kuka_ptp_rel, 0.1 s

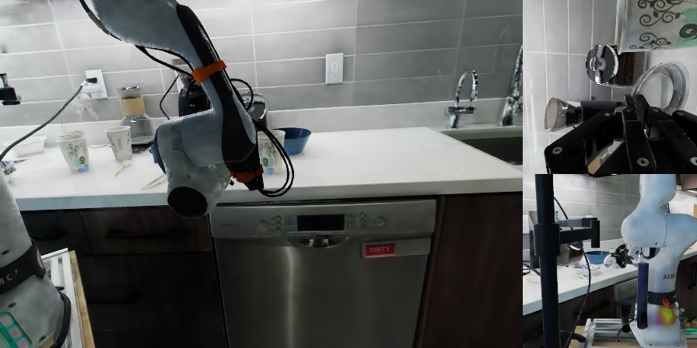R joints 7 16 -11 -153 129 94 98, 519 160 98, 69 73 1, 5 -3 -100, 10. Camera 132 -555 314, 52 78 -35, 82 -57 -7

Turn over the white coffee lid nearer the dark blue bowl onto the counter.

PTP_REL {A1 0.04, A2 -0.11, A3 -0.02, A4 -0.02, A5 -0.02, A6 0.12, A7 0.02}
GRIP(0.0)
